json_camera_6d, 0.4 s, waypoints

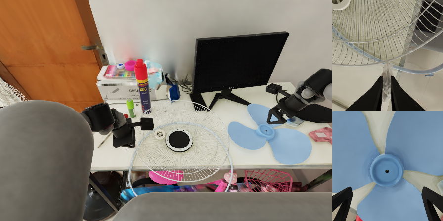R 459 27 683, -11 53 84, 83 -42 37, 89. L -130 130 621, 21 66 72, 20 69 -69, 10. Base. Camera 645, -3 -70 -72
{"right": {"position": [0.459, 0.027, 0.683], "rotation": [-0.547, -0.736, 0.399, 0.831, -0.417, 0.370], "gripper": 0.089}, "left": {"position": [-0.130, 0.130, 0.621], "rotation": [0.958, -0.288, -0.011, 0.200, 0.694, -0.691], "gripper": 0.010}, "base": [0.000, 0.000, 0.000]}

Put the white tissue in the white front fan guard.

{"right": {"position": [0.459, 0.028, 0.684], "rotation": [-0.551, -0.735, 0.396, 0.828, -0.425, 0.364], "gripper": 0.090}, "left": {"position": [-0.030, 0.114, 0.634], "rotation": [0.876, -0.464, 0.128, 0.433, 0.645, -0.629], "gripper": 0.000}, "base": [0.000, 0.000, 0.000]}
